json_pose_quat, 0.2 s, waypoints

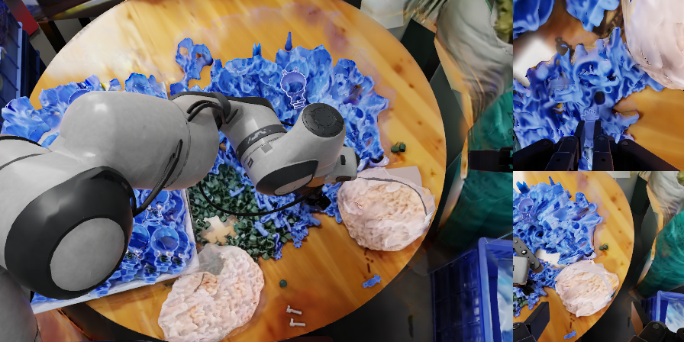R 353 -360 410, 48 2 -88, 0 -100 -2, 88. L 442 -102 57, 2 0 -100, -74 -68 -1, 13. Camera 73 18 965, 44 -2 -90, -4 -100 0
{"right": {"position": [0.353, -0.360, 0.410], "rotation": [0.009, -0.969, 0.001, -0.249], "gripper": 0.088}, "left": {"position": [0.442, -0.102, 0.057], "rotation": [0.002, -0.916, 0.402, -0.008], "gripper": 0.013}}

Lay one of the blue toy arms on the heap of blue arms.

{"left": {"position": [0.448, -0.112, 0.043], "rotation": [-0.001, -0.912, 0.411, 0.001], "gripper": 0.000}}
